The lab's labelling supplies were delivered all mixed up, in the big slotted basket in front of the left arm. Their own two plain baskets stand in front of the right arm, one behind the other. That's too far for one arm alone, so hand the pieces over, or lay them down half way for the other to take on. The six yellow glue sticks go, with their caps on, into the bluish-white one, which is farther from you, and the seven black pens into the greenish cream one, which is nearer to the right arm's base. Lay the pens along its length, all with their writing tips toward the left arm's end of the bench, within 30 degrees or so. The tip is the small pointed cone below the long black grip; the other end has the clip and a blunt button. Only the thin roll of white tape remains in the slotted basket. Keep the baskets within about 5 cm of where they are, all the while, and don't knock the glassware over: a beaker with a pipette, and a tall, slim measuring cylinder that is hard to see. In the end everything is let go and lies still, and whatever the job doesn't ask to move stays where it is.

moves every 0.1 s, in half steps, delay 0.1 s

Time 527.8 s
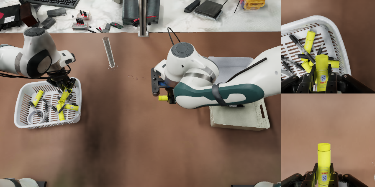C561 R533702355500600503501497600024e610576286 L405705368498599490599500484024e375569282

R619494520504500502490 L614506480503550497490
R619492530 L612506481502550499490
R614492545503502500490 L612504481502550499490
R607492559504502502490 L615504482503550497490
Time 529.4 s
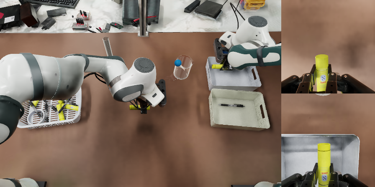C561 R608718410500599513504487599024e633587305 L500718348499600500499500400024e408592297

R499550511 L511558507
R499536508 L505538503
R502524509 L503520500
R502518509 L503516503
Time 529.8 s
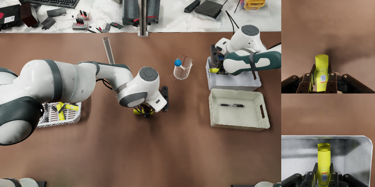C561 R608729412500599513504487599024e633595311 L502730348500600499498499400024e413600301

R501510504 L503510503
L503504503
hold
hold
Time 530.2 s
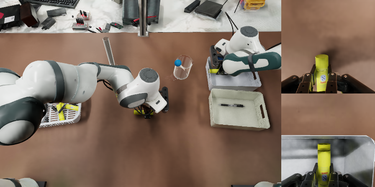C561 R608730413500599513504487599024e633596312 L503731348500600499499499400024e414601301

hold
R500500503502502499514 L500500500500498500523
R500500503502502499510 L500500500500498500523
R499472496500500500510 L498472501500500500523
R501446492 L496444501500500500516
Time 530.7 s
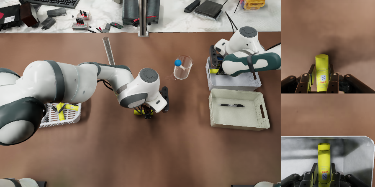C561 R608730413501599514505486599032e632595311 L503731349500600500499500400036e413600300

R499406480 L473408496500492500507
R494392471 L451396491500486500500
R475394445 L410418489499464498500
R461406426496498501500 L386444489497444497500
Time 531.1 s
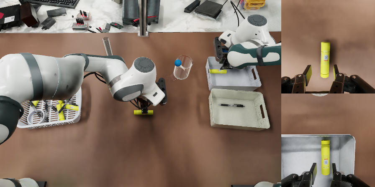C561 R607711409501599514505486599034e632585302 L496713349500600501509501400047e405589295

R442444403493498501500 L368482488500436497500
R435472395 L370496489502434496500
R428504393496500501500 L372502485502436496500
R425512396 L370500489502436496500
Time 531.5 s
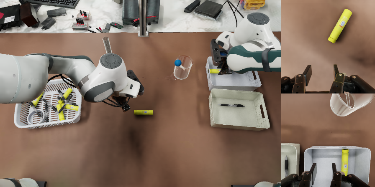C561 R595700390500599510503490599034e628574287 L469708348501600501555500416047e392575285

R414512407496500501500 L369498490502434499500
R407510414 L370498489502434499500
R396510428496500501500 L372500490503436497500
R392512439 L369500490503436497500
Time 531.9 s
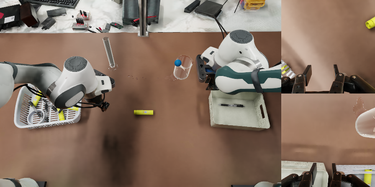C561 R575702370500600507502493600034e622570280 L441708346501600502589500454047e381568274

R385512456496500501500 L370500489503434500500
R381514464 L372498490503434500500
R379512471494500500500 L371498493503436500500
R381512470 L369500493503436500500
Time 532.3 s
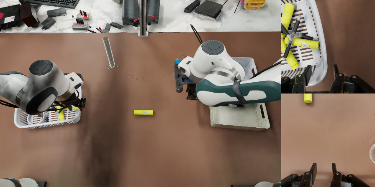C561 R550705360499600505502495600034e616573283 L413707345500600504600500503047e371564264

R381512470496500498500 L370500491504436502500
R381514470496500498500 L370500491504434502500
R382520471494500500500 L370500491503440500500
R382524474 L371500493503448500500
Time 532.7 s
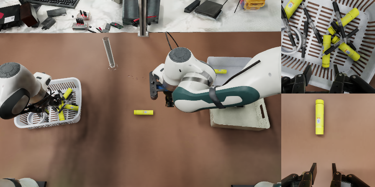C561 R524708352499600502501498600034e607579291 L384707343497600505586500551047e365563256

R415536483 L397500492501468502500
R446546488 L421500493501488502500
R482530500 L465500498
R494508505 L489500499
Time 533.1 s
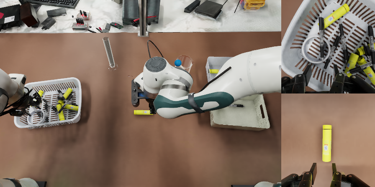C561 R508715348500600500501500600034e598588296 L364707343495600505574500567047e363563253

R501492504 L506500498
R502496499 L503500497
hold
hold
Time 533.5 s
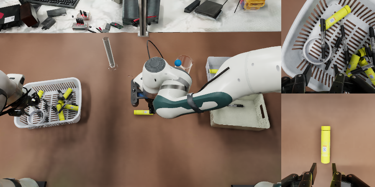C561 R508715349500600501501499600034e597588297 L364707342495600505574500567047e362563253

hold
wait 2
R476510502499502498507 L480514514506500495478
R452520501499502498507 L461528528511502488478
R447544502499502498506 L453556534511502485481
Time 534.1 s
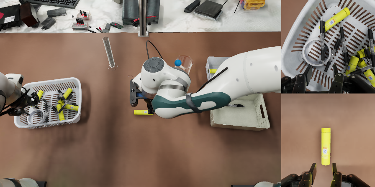C561 R505716348499600500502500600038e596590298 L362708344498600508574496567040e362563255

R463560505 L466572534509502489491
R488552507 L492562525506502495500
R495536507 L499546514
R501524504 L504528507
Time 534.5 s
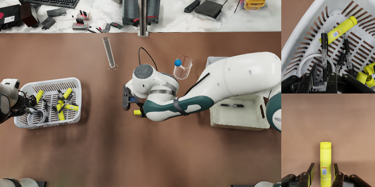C561 R498727348500600499503501600041e589599302 L355721349504599514574488566025e363566274

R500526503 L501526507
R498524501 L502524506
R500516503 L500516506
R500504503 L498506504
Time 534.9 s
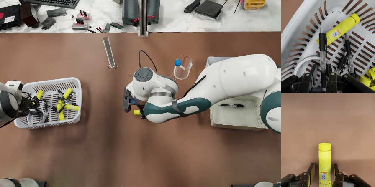C561 R498732348500600499503501600041e588601303 L356726350504599514574488566025e366568281

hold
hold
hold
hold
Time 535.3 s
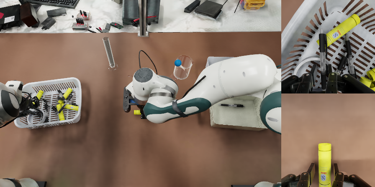C561 R498732349500600500503500600041e588602303 L356726350504599514574487566025e366568281

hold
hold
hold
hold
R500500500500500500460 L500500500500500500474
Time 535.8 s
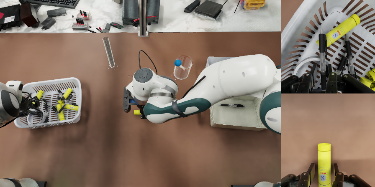C561 R498732349500600500503500600041e588602303 L356727350504599514574488566025e366568282

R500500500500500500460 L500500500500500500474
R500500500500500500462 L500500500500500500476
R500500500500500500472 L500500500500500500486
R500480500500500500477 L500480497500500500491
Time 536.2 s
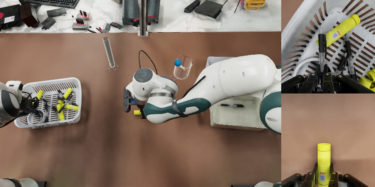C561 R498732349500600500503500600024e588601303 L356727350504599514574488566009e366568280

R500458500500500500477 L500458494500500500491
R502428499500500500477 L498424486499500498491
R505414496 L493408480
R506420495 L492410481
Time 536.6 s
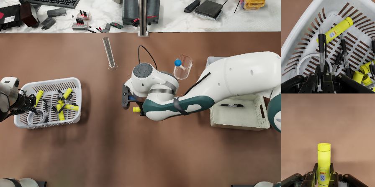C561 R498722349500600501503499600024e590597301 L356716350505599514574487566009e362565268

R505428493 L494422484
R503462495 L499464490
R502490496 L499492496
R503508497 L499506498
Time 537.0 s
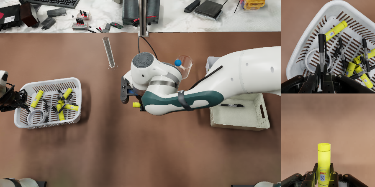C561 R498710349500600501503499600024e593591297 L355703347505599514574487566009e357563249

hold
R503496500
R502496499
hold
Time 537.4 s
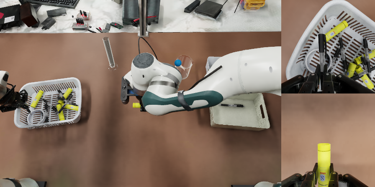C561 R498710349500600501503499600024e593591297 L355704348505599514574487566009e357563250

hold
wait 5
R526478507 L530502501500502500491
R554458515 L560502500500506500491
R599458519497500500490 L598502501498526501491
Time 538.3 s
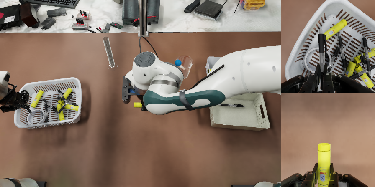C561 R501708350500600500503500600024e595589296 L358704347504599513575488565009e358563250

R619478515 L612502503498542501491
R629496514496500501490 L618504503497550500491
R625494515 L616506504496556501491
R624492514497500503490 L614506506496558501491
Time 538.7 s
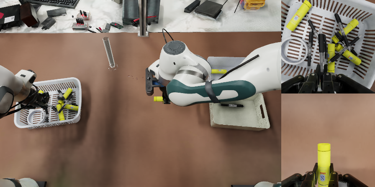C561 R527703354501600498503502600024e608579290 L382704347507599510593490536009e360563253

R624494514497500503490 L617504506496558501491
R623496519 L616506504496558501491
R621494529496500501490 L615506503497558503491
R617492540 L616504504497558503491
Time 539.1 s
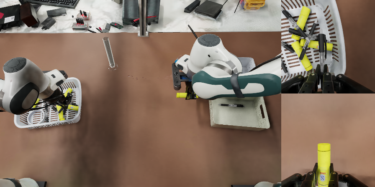C561 R555702358500600495503505600024e617572283 L407705347508600505599492491009e367564262

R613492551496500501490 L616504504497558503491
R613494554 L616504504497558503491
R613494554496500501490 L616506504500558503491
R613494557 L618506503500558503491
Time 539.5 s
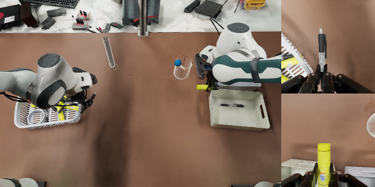C561 R580700369500600493503507600024e624571282 L431706348506600500585495448009e377566270

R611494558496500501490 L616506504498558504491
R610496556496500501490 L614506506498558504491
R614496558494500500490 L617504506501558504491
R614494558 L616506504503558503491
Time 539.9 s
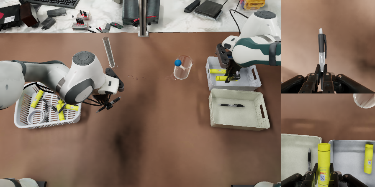C561 R605699380499599490504510599024e630573286 L456706348503600499554497416009e388571278

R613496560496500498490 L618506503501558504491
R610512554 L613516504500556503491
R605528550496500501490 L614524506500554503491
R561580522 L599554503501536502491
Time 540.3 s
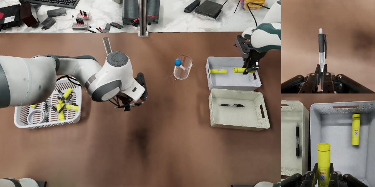C561 R630700391499599488504512599024e638578293 L480708348500600499513499401009e400579286

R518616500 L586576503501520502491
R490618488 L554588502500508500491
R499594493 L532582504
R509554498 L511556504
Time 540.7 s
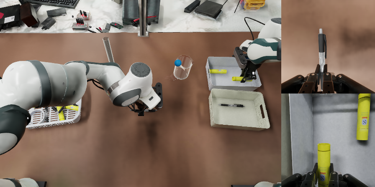C561 R634722391498599486504514599024e642586303 L495724348499600500499500400009e411592293

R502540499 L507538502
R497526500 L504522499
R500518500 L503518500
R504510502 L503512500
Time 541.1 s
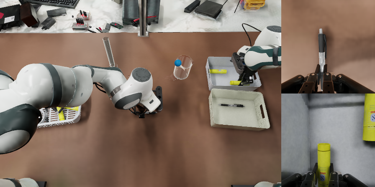C561 R634729390498599486504514599024e643590306 L496731349500600500499500400009e414596296

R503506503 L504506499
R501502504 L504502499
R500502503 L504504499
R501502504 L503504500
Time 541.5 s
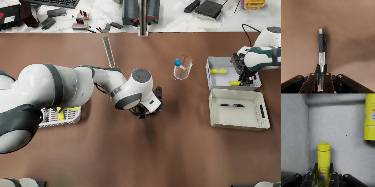C561 R635730390498599486504514599024e643590306 L496732349500600500499500400009e414597296

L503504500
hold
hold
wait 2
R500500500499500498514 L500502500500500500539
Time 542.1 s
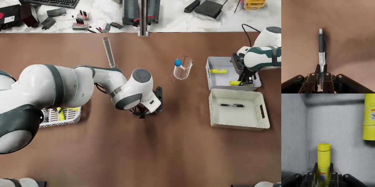C561 R635730390499599487504513599024e643590306 L496732349500600500499500400009e414597296

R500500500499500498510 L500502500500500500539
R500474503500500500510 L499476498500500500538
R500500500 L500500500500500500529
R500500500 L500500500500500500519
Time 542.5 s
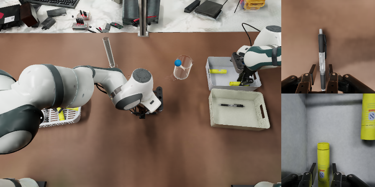C561 R635729391499599487505513599034e643590306 L496731349500600500499500400033e415597296

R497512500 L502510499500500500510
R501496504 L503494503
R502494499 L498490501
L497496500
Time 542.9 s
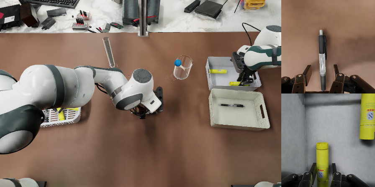C561 R635729391499599487505513599034e643590306 L497732349500600500499500400048e415597296

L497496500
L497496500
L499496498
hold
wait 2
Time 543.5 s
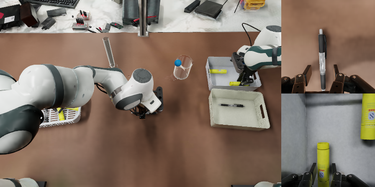C561 R635729391499599487504513599034e643590306 L496732349499600500499500400048e414596295

hold
R498474504 L500476500
R498446507 L498450501
R499406511 L484418500500498500500
R500390513 L470406499499496498500
R486382509502500499500 L439416499499486498500
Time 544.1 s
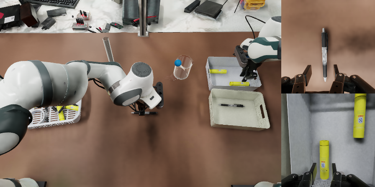C561 R635715393499599487504513599034e641585301 L495719349499600501500501400048e410590292

R471384503 L415430501500476500500
R434410480503500500500 L390462503503472500500
R408436462 L385484503504470499500
R391480448503500500500 L382502502503468497500
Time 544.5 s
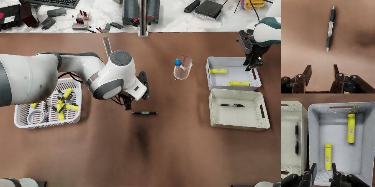C561 R625693392500599489504511599034e636576291 L475706350498600502519502402048e397577285

R387502446504500499500 L386502504502468499500
R390516446 L386498504503468500500
R390514446504500499500 L386498504503468500500
R388508448 L383500504504470499500
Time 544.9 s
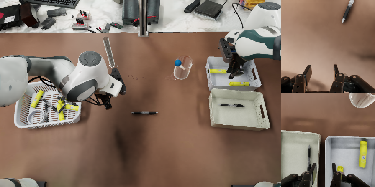C561 R601693380500600491503509600034e629571283 L450706351497600503543504410048e386570278

R388510445506500500500 L381500508506470500500
R390512446 L383500507504468502500
R391512448504500502500 L386500507504468502500
R388510450503500500500 L384500508503468500500
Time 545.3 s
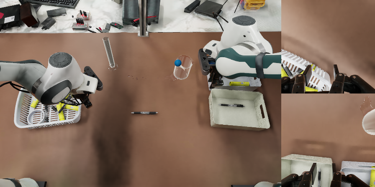C561 R577695368500600493502507600034e623570279 L424706353495600505564507423048e377566272

R385510453504500499500 L383500507503468500500
R383514460 L383498507503470503500
R381514467504500499500 L386498507503470503500
R380514475 L386498507503468503500
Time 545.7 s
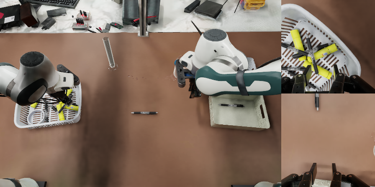C561 R552697357500600496501504600034e617571280 L399706354493600505580509441048e369564267

R379512477503500500500 L383500507503468503500
R377516478503500500500 L381500508503470503500
R380518481504500499500 L384500508503470503500
R388540482 L386498510501474502500
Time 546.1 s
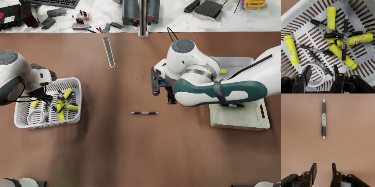C561 R526700351500600498501502600034e609577288 L373706355489599503592511463048e364564265

R398558487 L389498507501478502500
R439572499 L410498508501488502500
R470570504503502500500 L430500507
R497536505 L471502506
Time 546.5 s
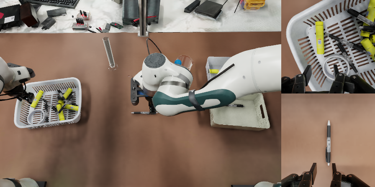C561 R508712348501600499501501600034e599587296 L352706356488599503596512476048e361564264

R497510503 L491502505
R498494501 L504500505
hold
hold
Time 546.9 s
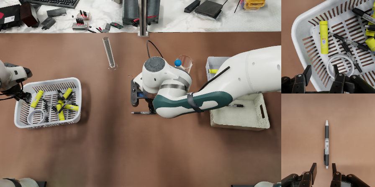C561 R508715348500600500501500600034e597589297 L349706356488599503596513475048e360564265

hold
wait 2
R474512503500500500493 L502524522502498499485
R448522507500500500493 L506546545500498497485
R447546508502498499494 L506578557499500498488
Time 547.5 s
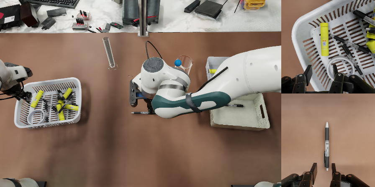C561 R505716348500600500501500600029e596591298 L349708359488599503596512477040e361565269

R462560508 L506588557
R485552507 L501572533
R494536505 L496552514
R501522504 L497530503
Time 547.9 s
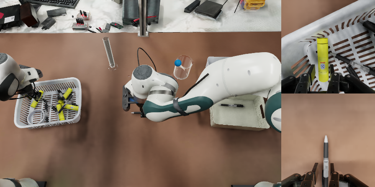C561 R498728349501600500500500600026e589600302 L350725368488599502596512476033e366572291

R501524502 L497528503
R498522501 L500524503
R498514504 L500516503
R498502504 L501504502
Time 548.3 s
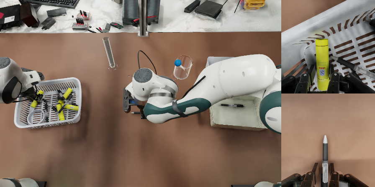C561 R498732349500600500500500600026e588602303 L349731368488599503596512476033e367575295

hold
hold
hold
R500500500500502500474 L500500500500500500466
R500500500500500500474 L500500500500500500466
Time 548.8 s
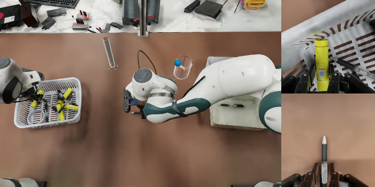C561 R498732349500600500501500600025e588602303 L349731368489599503596512476032e367576296

R500500500500500500477 L500500500500500500469
R500500500500500500487 L500500500500500500476
R500486500500500500491 L503482497500500500476
R500470500500500500491 L506464495500500500476
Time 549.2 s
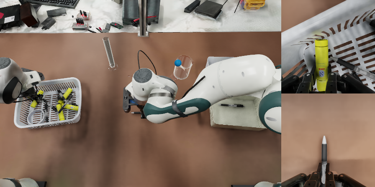C561 R498732349500600501501499600009e588602303 L349731368489599503596512476024e367575295

R502452499499500498491 L508442491
R503448495 L507436486
R502440496 L509422482
R502430496 L510408481
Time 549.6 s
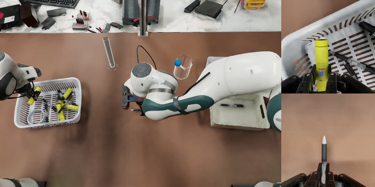C561 R498723349501600501501499600009e590598301 L351719367489599503596511476024e365570285

R503434497 L510416484
R505448496 L507436486
R502480496 L504478492
R502496496 L502496496
